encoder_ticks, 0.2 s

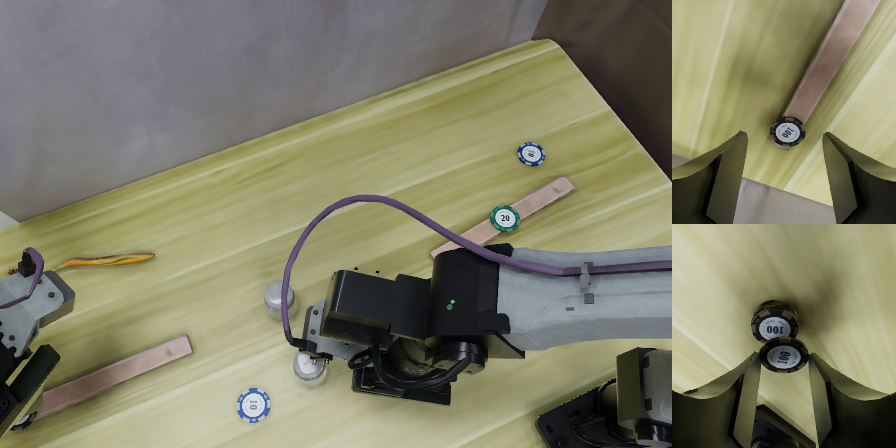R joints 56 87 51 -45 -1 -3, 134 -60 47, 7 14 -99, 85 -52 -1, 39. L joints 22 98 69 -58 20 88, 300 354 75, 18 -30 -94, -91 -41 -4, 62. Camera 56 80 702, 40 -18 -90, -41 -91 0
2684,3035,2624,1534,2037,2018,39,2302,3165,2835,1389,2280,3044,62

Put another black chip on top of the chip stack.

2693,3024,2628,1527,2047,2032,26,2335,3197,2862,1346,2269,3092,62
